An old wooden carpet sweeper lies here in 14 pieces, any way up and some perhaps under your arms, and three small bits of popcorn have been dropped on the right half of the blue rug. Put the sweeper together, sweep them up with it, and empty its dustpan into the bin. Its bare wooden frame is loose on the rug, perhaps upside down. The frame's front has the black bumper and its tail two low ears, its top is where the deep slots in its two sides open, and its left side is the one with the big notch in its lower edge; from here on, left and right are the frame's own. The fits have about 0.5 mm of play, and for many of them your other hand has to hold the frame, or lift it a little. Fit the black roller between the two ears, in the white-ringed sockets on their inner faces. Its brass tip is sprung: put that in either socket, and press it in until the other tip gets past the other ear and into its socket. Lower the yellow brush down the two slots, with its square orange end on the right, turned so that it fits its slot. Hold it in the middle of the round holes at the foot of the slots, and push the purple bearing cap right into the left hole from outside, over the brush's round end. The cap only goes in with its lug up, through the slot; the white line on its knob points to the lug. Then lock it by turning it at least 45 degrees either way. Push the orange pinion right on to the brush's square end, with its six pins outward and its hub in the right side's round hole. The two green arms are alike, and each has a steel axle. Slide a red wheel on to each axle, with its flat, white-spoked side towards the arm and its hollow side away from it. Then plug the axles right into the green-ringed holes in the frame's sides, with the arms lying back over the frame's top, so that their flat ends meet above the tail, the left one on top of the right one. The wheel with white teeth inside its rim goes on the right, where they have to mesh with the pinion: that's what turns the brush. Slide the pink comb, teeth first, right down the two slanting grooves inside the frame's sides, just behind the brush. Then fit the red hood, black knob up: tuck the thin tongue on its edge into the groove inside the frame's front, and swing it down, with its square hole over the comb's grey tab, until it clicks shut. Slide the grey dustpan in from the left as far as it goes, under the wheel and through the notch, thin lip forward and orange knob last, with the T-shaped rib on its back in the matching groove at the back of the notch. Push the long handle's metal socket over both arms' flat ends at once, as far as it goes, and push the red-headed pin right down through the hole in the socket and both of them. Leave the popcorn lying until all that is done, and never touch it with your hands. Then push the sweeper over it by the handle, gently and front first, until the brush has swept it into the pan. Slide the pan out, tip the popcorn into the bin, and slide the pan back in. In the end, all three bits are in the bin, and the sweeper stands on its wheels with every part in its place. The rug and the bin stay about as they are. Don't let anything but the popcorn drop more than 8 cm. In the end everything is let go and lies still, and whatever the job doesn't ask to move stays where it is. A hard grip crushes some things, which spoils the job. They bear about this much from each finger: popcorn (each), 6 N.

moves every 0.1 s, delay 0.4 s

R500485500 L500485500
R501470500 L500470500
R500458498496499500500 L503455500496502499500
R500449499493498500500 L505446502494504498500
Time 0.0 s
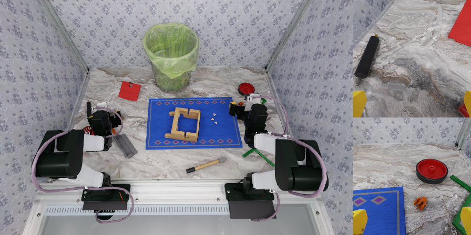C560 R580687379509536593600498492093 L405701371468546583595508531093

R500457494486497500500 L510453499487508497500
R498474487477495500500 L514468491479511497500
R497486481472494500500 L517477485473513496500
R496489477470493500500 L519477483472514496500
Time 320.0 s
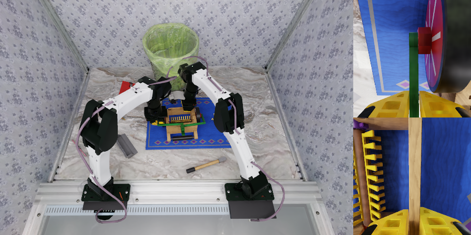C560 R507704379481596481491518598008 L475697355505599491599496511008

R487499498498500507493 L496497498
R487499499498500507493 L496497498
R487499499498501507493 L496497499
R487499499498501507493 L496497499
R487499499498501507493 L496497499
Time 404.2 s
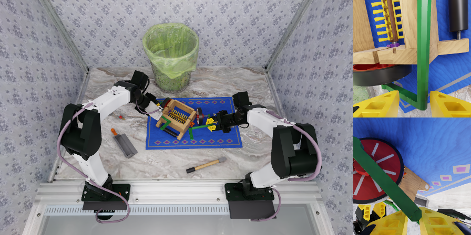C560 R534696352427567512518536408010 L471695373540590520441541430027

hold
L499500500500500500479
L499500500500500500479
L499500500500500500492
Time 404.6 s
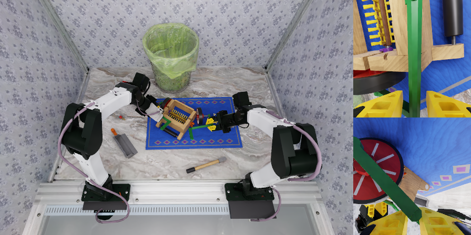C560 R534696352427567512518536408010 L471697372539590518441539429021

L499500500500500500492
L499500500500500500492
hold
hold
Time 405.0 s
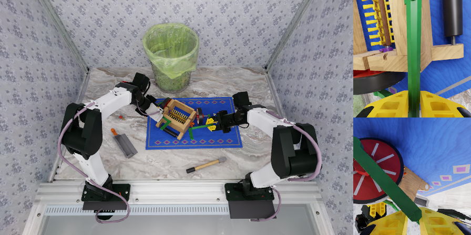C560 R534696352427567512518536408010 L471697372539590518441540429009

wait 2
L501500499499500500492
L502499499498500501492
L502498499496500501492
L503497499495500501492
L503496499495500502492
L503496497494500502492
L503496495493500502492
L504496495493500502492
L504496494492500502492
L505496493492500502492
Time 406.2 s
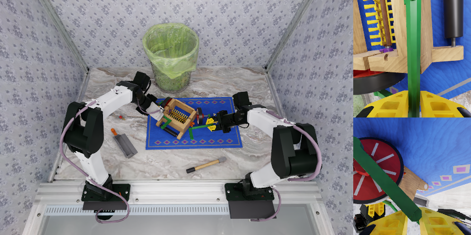C560 R534696352427567512517536408010 L472697373539590516441538429009

L505496493493500501492
L504497492494500501492
L504497492495500501492
L504498492495500501492
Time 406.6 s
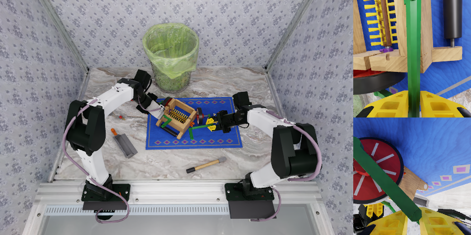C560 R534696352427567512517536408010 L472696374538592513441535427009

L504498492496500501492
L504498492496500500492
L503499493
L503499494
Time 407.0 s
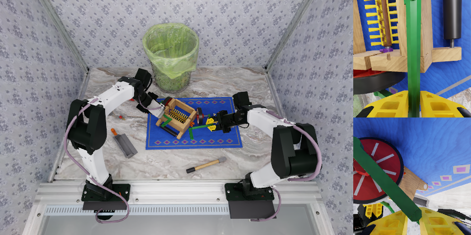C560 R534696352427567512517536408010 L472696374538592512441533427009

L502499496
L501500497
hold
hold
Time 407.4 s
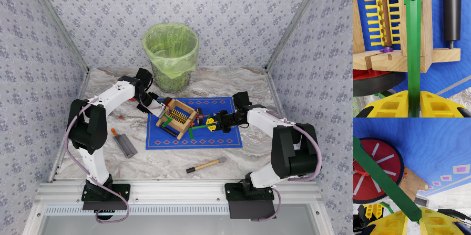C560 R534696352427567512517536408010 L472696373537592510441531425009

hold
hold
hold
hold
